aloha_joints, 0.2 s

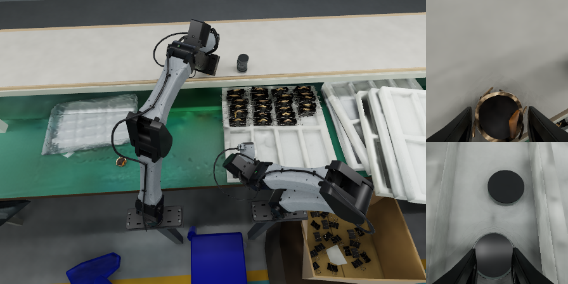R joints 55 62 16 -18 34 47, 194 -120 36, 67 -3 -75, -2 -100 3, 33. L joints -25 117 128 -58 0 0, 484 1 291, 61 -29 -73, -43 -90 0, 53. Camera -190 24 918, 48 -3 -88, -6 -100 0
[-0.442, 2.051, 2.237, -1.015, 0.003, 0.001, 0.54, 0.955, 1.085, 0.279, -0.318, 0.596, 0.821, 0.34]

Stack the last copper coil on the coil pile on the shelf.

[-0.440, 1.997, 2.204, -1.033, 0.004, 0.002, 0.59, 0.935, 0.974, 0.442, -0.560, 0.582, 0.787, 0.30]
